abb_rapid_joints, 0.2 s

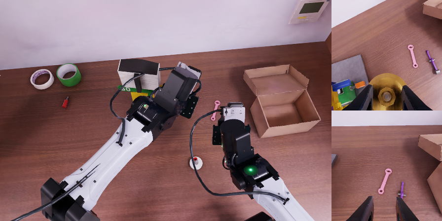R joints 18 58 36 -10 24 11, 328 -205 204, 87 -12 -49, -11 -99 5, 24. L joints -45 106 103 -42 -11 -6, 389 -79 272, 63 -36 -69, -53 -85 -5, 28. Camera -1 1 919, 47 -3 -88, -9 -100 -2
T_ROB_R: MoveAbsJ [18.5,58.0,36.4,-10.3,23.6,10.6], vmax, fine, tool0;
T_ROB_R: g_MoveTo 23.7;
T_ROB_L: MoveAbsJ [-44.7,105.7,103.1,-42.3,-10.5,-6.1], vmax, fine, tool0;
T_ROB_L: g_MoveTo 27.7;

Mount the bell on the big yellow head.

T_ROB_R: MoveAbsJ [5.8,73.6,53.0,-26.5,7.5,12.9], vmax, fine, tool0;
T_ROB_R: g_MoveTo 23.6;
T_ROB_L: MoveAbsJ [-44.8,104.9,103.1,-42.9,-10.6,-6.3], vmax, fine, tool0;
T_ROB_L: g_MoveTo 28.5;
